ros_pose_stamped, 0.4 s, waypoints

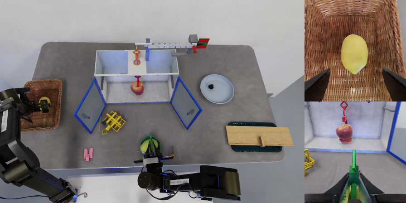R 204 -63 107, 98 8 -20, 8 -100 0, 12. L 403 486 105, 51 4 -86, 9 -100 1, 74. Camera 7 -18 1002, 42 -6 -91, -3 -100 5
right_pose: {position: {x: 0.2035, y: -0.0630, z: 0.1070}, orientation: {x: -0.774, y: -0.032, z: -0.632, w: 0.024}}
right_gripper: {position: 0.0117}
left_pose: {position: {x: 0.4031, y: 0.4865, z: 0.1049}, orientation: {x: -0.964, y: -0.043, z: -0.262, w: 0.007}}
left_gripper: {position: 0.0736}

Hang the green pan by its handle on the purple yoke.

right_pose: {position: {x: 0.2059, y: -0.0633, z: 0.1369}, orientation: {x: -0.774, y: -0.031, z: -0.632, w: 0.024}}
right_gripper: {position: 0.0000}
left_pose: {position: {x: 0.4031, y: 0.4865, z: 0.1049}, orientation: {x: -0.964, y: -0.043, z: -0.263, w: 0.007}}
left_gripper: {position: 0.0738}
